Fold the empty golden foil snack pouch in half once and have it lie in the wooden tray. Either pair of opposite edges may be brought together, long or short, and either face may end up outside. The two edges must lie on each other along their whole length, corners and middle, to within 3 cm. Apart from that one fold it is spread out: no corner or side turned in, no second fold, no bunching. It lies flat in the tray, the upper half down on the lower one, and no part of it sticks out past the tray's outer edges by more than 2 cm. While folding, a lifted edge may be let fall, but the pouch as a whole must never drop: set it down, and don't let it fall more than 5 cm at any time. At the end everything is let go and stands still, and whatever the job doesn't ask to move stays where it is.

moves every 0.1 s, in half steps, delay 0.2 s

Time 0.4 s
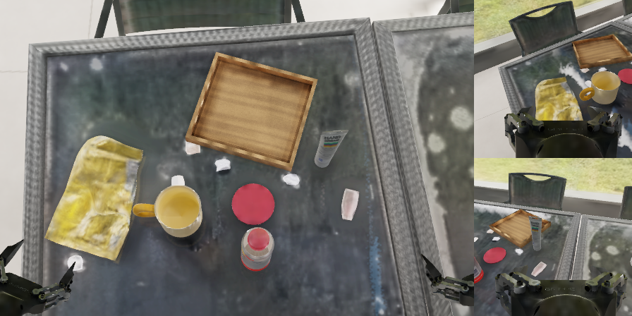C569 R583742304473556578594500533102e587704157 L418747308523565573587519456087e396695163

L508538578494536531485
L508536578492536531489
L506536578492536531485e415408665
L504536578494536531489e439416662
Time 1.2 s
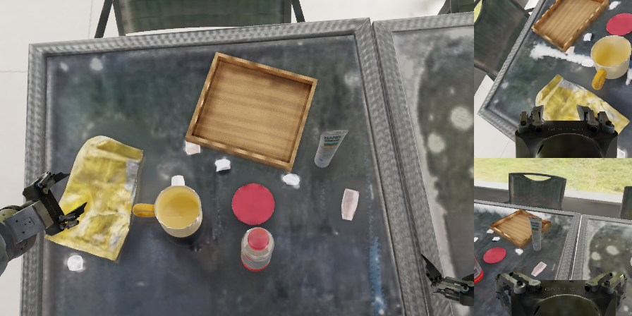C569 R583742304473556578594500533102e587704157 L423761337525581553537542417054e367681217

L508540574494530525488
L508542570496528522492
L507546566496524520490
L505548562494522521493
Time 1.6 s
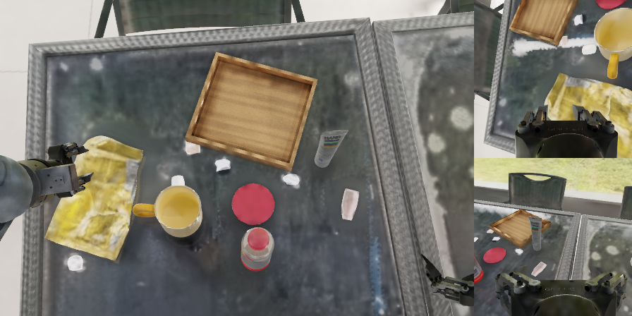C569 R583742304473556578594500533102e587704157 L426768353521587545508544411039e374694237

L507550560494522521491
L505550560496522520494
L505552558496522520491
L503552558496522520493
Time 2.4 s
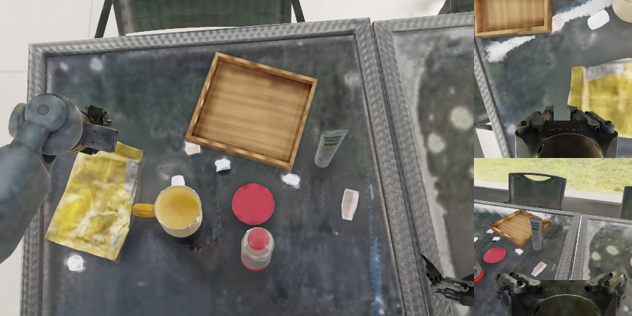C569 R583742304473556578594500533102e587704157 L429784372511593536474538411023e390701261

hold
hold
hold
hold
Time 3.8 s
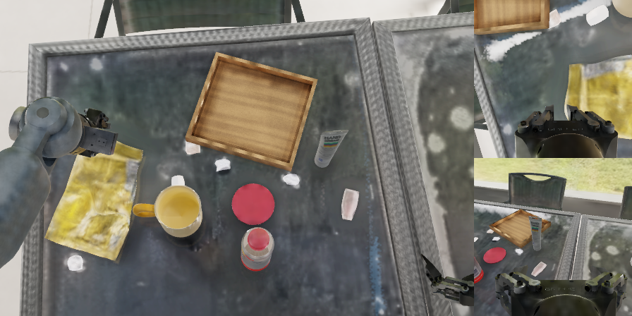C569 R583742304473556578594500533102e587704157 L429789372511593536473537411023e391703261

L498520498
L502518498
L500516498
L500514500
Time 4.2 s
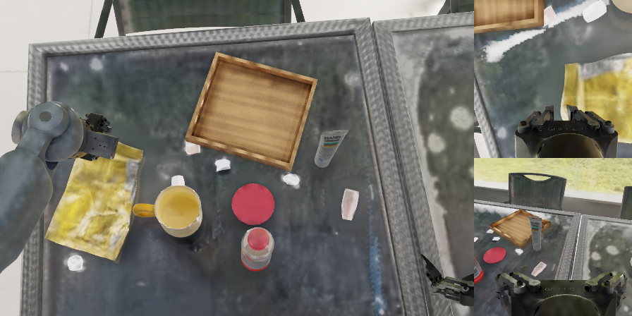C569 R583742304473556578594500533102e587704157 L429793372511593536473537411023e392704261

L500514498
L502514500
L500512500
L500506498500500500477
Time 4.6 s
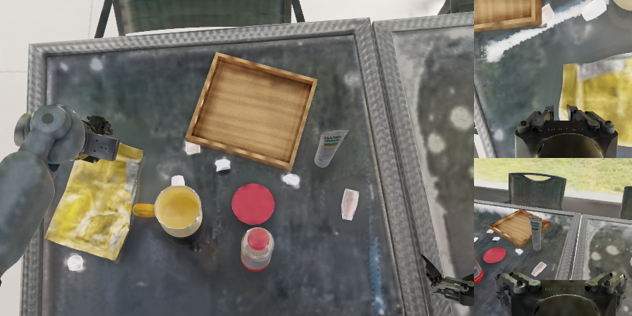C569 R583742304473556578594500533102e587704157 L429795372511593536473537411023e393705261

L500502498500500500477
L500500500500500500486
L500500500500500502493
L500500500500500502493
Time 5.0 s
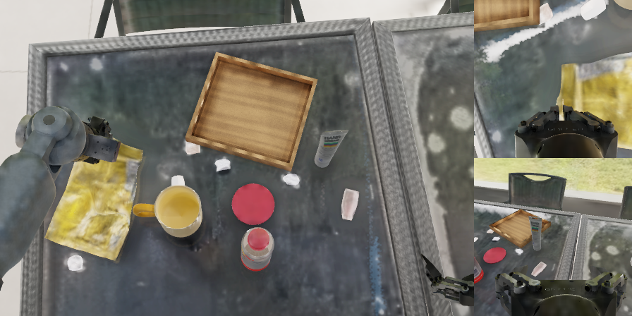C569 R583742304473556578594500533102e587704157 L429796372511593535473537411008e393705261

L502498502500500500493
hold
hold
hold
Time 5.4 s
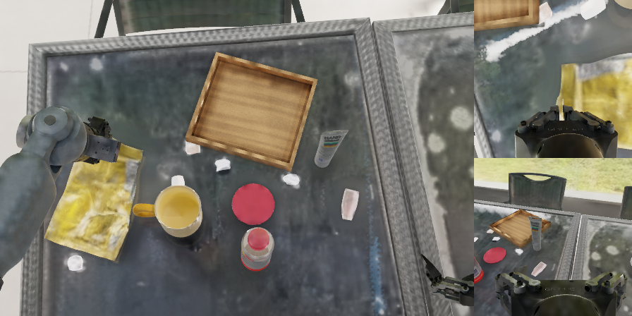C569 R583742304473556578594500533102e587704157 L429796372511593536473537411008e393705261

hold
L500462502512500497492
L500424504522500494492
L495412488529502492492
L500418476533502489492
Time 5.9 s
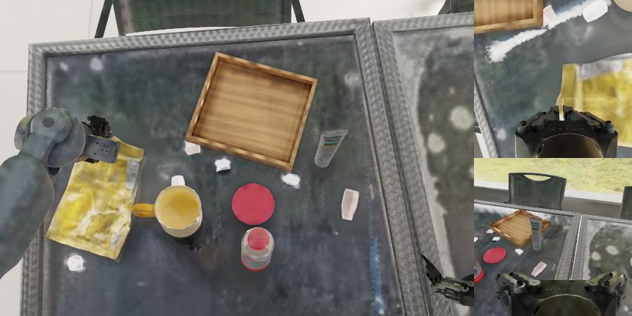C569 R583742304473556578594500533102e587704157 L428789372512590542475543414008e389703256

L489456441531502489492
L490478427531502489492
L483516411529502492492
L485532413529502492492
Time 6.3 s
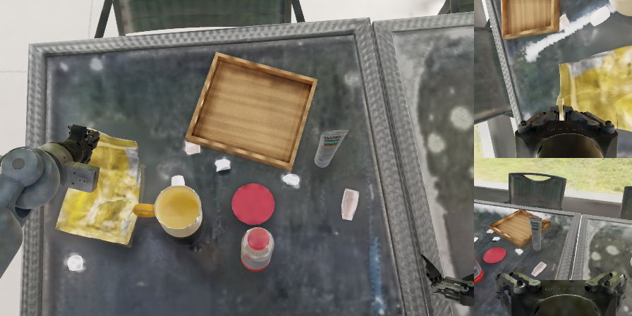C569 R583742304473556578594500533102e587704157 L425778364518576562479565427009e377698238

L489528443516502495515e485488439
L498510478502500498515e500504478
L501488508502500500512
hold
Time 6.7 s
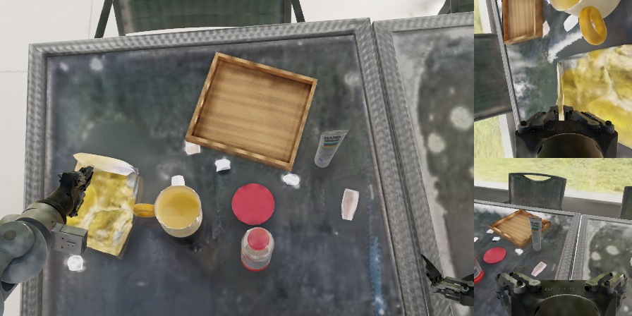C569 R583742304473556578594500533102e587704157 L423782353522567571481574436019e371694224

hold
hold
hold
L501498488486500503500
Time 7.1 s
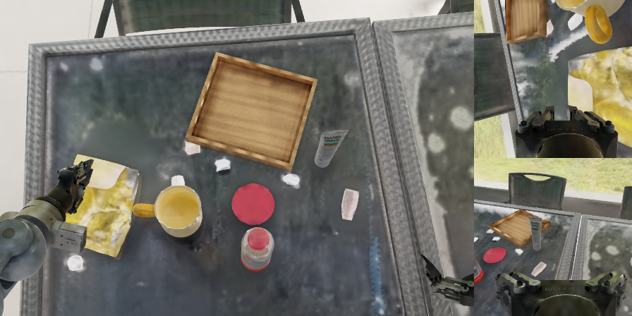C569 R583742304473556578594500533102e587704157 L423782353521567571480574436022e372694224

L500494476471500508500
L496480478469500511500
L496480480469500511500
L496488474467500511500
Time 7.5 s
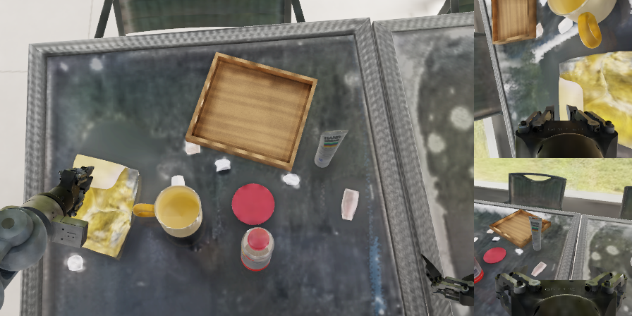C569 R583742304473556578594500533102e587704157 L423782349518579559477561424022e372693228

L500484478467500511500
L499490488481500508500
L498494504
L494504498
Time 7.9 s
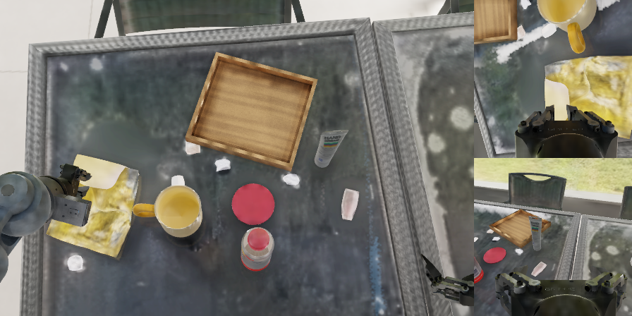C569 R583742304473556578594500533102e587704157 L423779344513590541473543414022e373693234

L496502500
L496502500
L496502500
hold
hold
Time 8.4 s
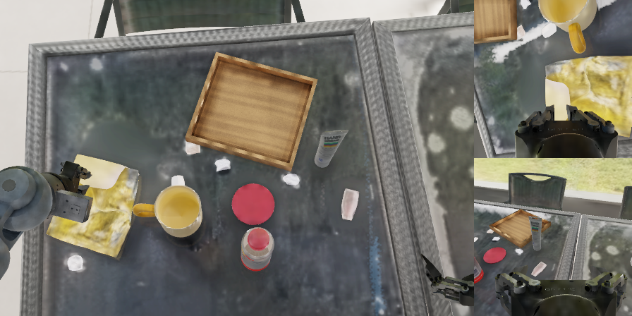C569 R583742304473556578594500533102e587704157 L422780344512591540473542413022e373694235

hold
L500522504
L503540508
L504536504
L502530502
L500528504
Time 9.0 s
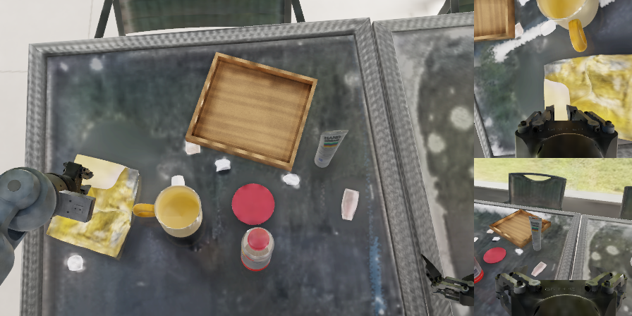C569 R583742304473556578594500533102e587704157 L423785345512591540473542413022e375696236

L502530500
L500522500500502498500
L500516500
L500516498
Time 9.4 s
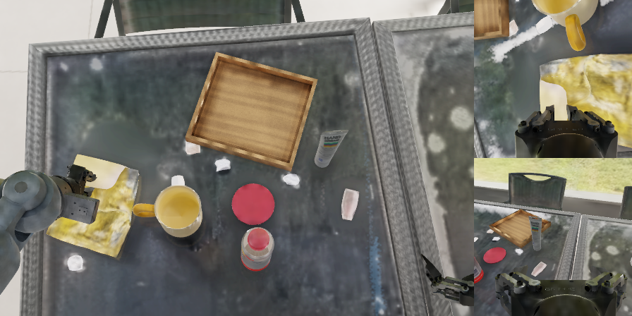C569 R583742304473556578594500533102e587704157 L423789346512591541473542414022e376698236

L502514498
L502514500
L502514500
L502514498
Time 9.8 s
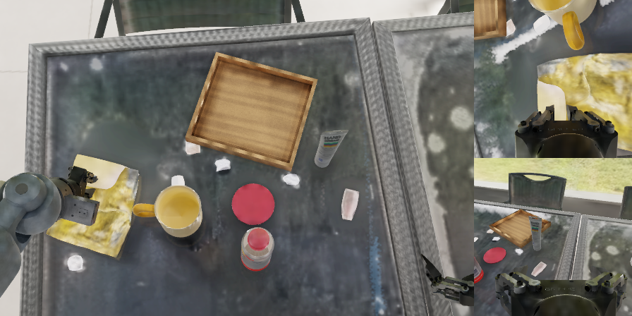C569 R583742304473556578594500533102e587704157 L423792346513590541473543414022e376699236

L502510498
L500506498500500500479
L502504498500500500479
L502504498498500500487
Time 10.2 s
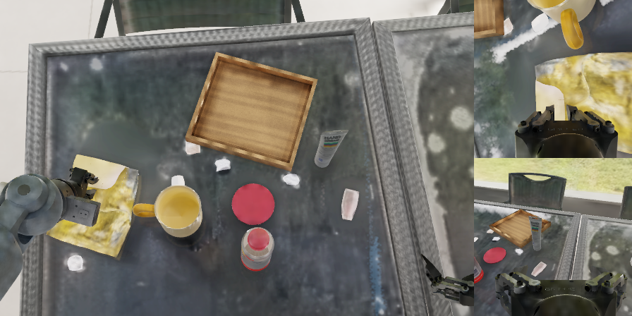C569 R583742304473556578594500533102e587704157 L423794346513590541473543414011e377700237

L502502498498500500492
L500502498500500500492
L500502498500500500492
hold
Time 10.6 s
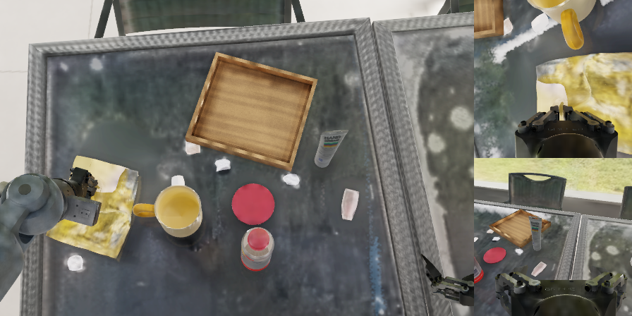C569 R583742304473556578594500533102e587704157 L423794346513591541473543414009e377700237

hold
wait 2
L503462512504500500492
L508426523510500497492
L514398543514502495492
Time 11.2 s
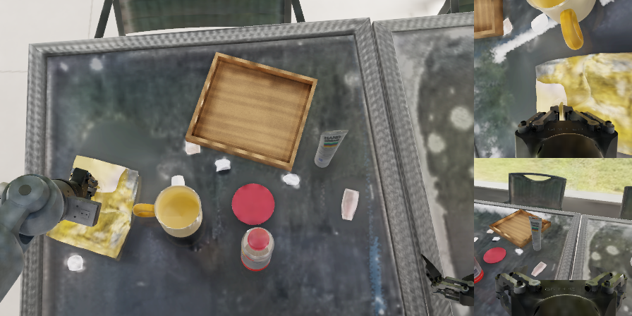C569 R583742304473556578594500533102e587704157 L423793345512591540473542413009e377699237

L514398547514502497492
L516402549514502497492
L516404547514502495492
L509438531510502497492
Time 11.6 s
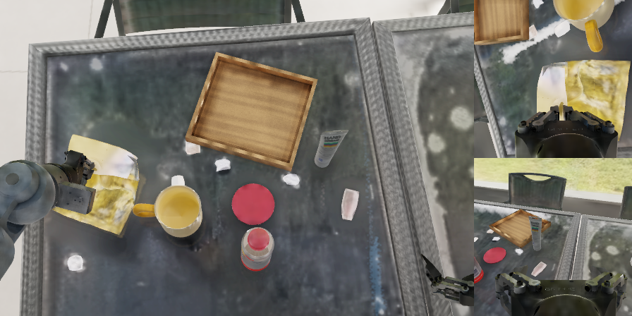C569 R583742304473556578594500533102e587704157 L426773354516587548474550418009e375695237

L503472514e504506500
L502496502e504510498
L506496503
L504494506
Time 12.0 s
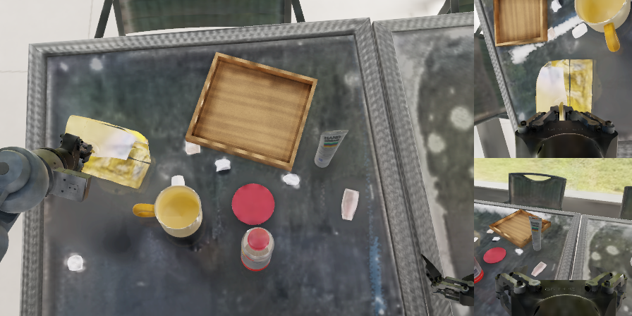C569 R583742304473556578594500533102e587704157 L426768356516585550473552419008e374695238

L504494506
L502494506
L502496504
hold
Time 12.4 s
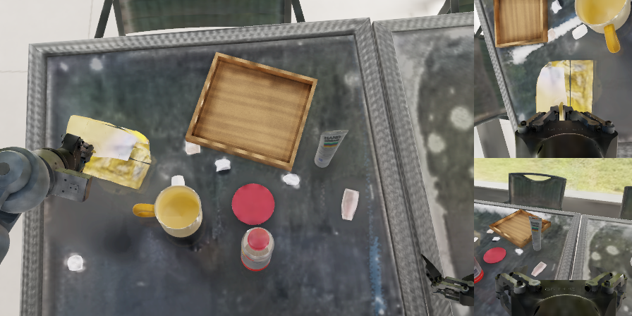C569 R583742304473556578594500533102e587704157 L426767357516585550473553419008e375695238

hold
hold
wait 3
L512456495
L523414492
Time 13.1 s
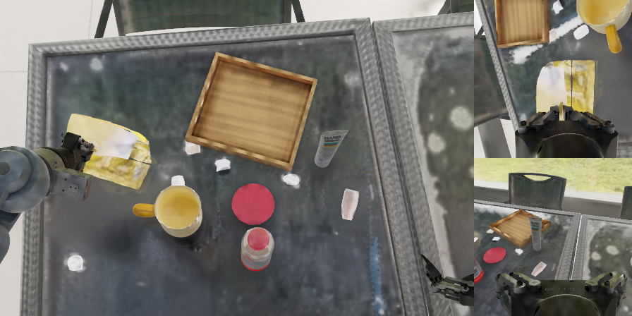C569 R583742304473556578594500533102e587704157 L427767357516585550473553420008e374695238

L534390495506500500492
L541400489
L566438475
L586464473
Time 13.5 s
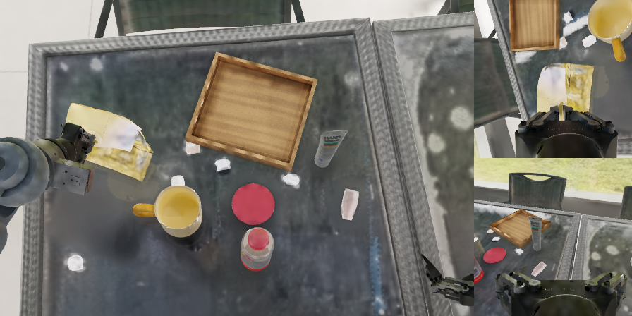C569 R583742304473556578594500533102e587704157 L434748355516584552475554420008e375693241

L607492461500504498492
L611498461
L611500461502504498492e541544533
L613500461e547546536
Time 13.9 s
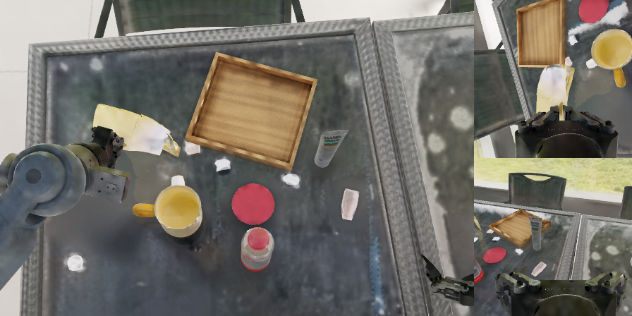C569 R583742304473556578594500533102e587704157 L451745349516584552475555420008e379697246

L613510459
L611514463502502500492
L602528476
L597540484
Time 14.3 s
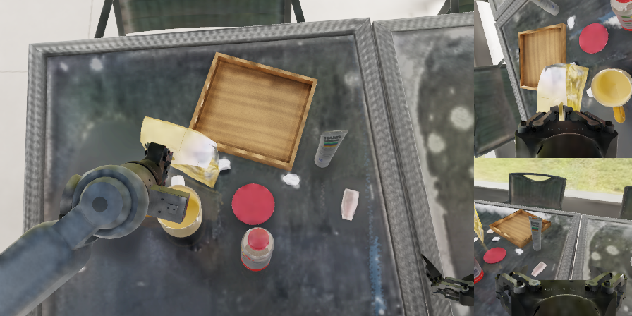C569 R583742304473556578594500533102e587704157 L475747342517582555475557422008e390707254

L574554522e578558520
L558562551e579558514
L536566575
L527558590
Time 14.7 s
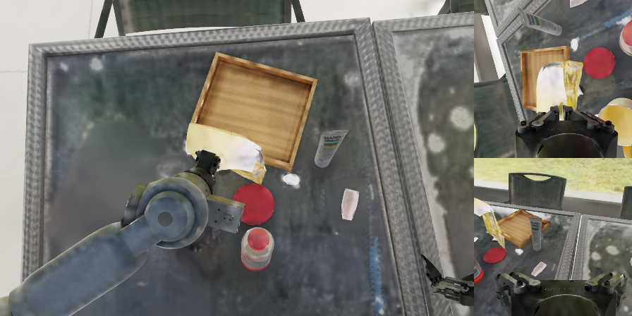C569 R583742304473556578594500533102e587704157 L490754346518582555474558423008e403714260

L520554599500498500492e570524526
L522556597e576524524
L520564593
L520562595498496502493
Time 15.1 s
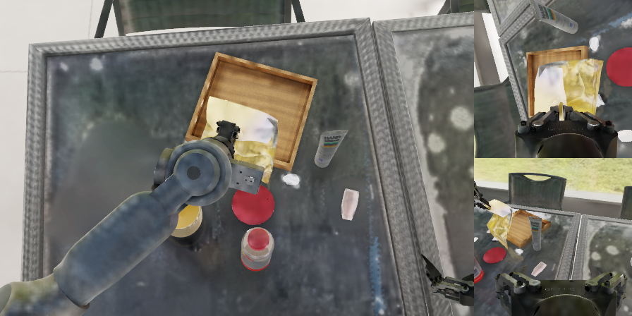C569 R583742304473556578594500533102e587704157 L497764365519581555474559423008e417719266

L518556597
L520556593500498502492
L515546589
L513538579
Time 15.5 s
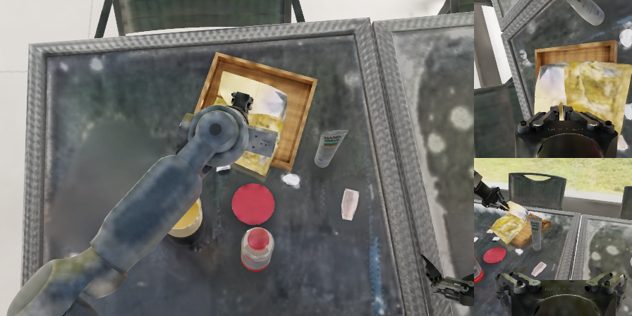C569 R583742304473556578594500533102e587704157 L504773385519580557474560424008e431718273

L502522548
L491514515
L490512499
L496506498
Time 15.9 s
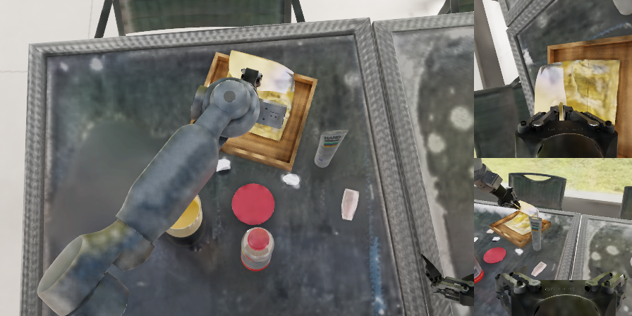C569 R583742304473556578594500533102e587704157 L506777395518580556474559424008e440715279

L496506498
L496506498
L496504498
L496502498
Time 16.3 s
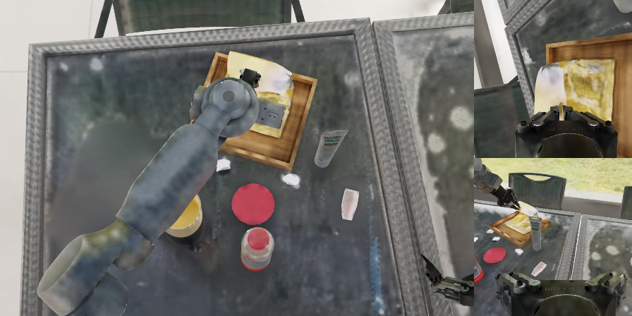C569 R583742304473556578594500533102e587704157 L506777395518581556475559424008e440715279

hold
hold
hold
hold
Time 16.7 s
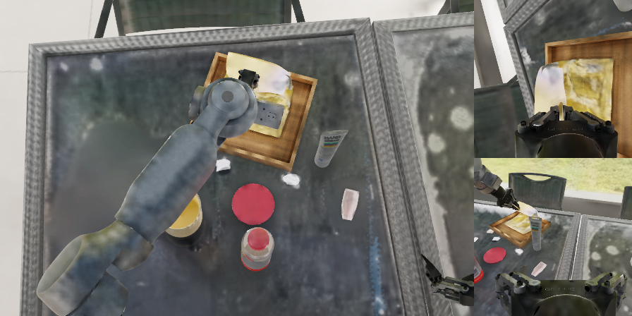C569 R583742304473556578594500533102e587704157 L505777395518581556475559423008e439715279

L492502473494500500493
L483504445488500503492
L481514439484500505493
L487522443484502505492e474498496
L488534451486500505493e480496498
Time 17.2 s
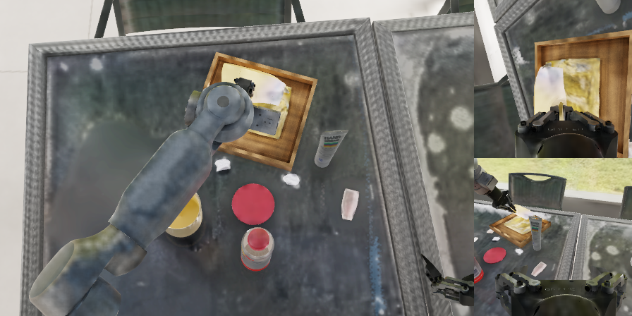C569 R583742304473556578594500533102e587704157 L502779386516585550474552419008e436716277

L483540461488500505492
L491542467488500503493
L487548469488500505493
L493532483492500503493
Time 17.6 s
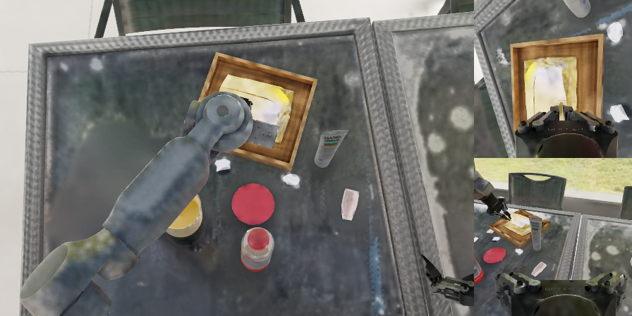C569 R583742304473556578594500533102e587704157 L500787377514590542472544415008e433716276

L502512494
hold
hold
hold
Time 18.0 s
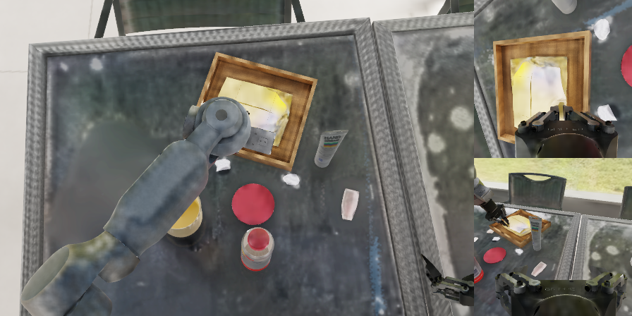C569 R583742304473556578594500533102e587704157 L499791375513591538472540413008e433717276

hold
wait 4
L500500500500500500515
L500500500500500500515
L500500500500500500512
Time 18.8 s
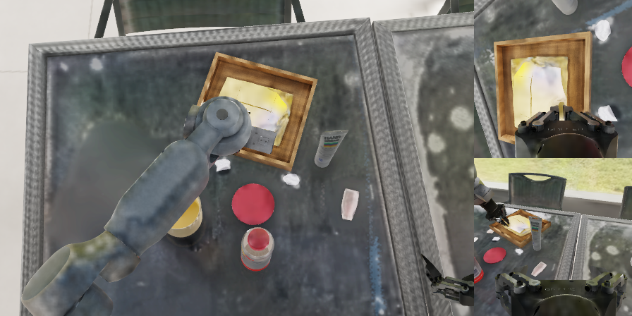C569 R583742304473556578594500533102e587704157 L499791375513591538472540413010e434717276

hold
hold
hold
hold
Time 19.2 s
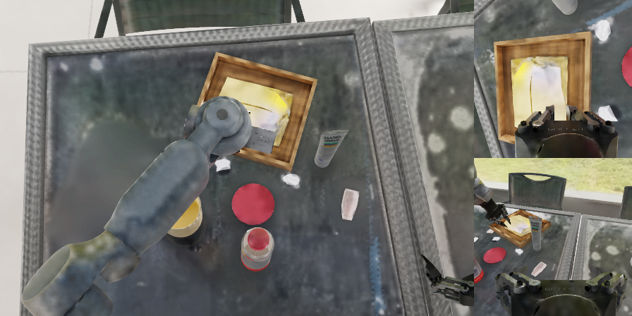C569 R583742304473556578594500533102e587704157 L499791375513591538472540413021e433717276

L497472490
L493444483
L489418487506500500527
L489410491510500497527
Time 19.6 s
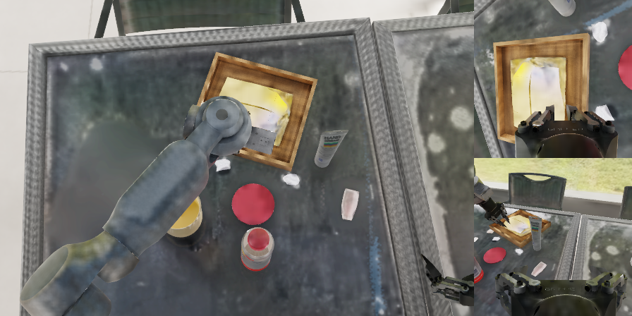C569 R583742304473556578594500533102e587704157 L498786373513592537472539413021e431716276

L489406491512502497540
L487402493512502497538
L494438498508502497528
L500476500504500498513e484490503
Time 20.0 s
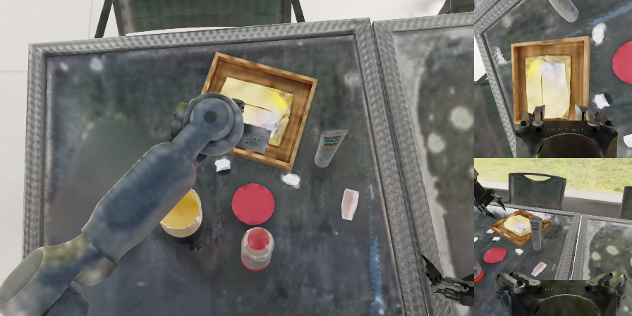C569 R583742304473556578594500533102e587704157 L495769371514589543472545415068e424714275

L498502496e492494503
L496500500
hold
hold
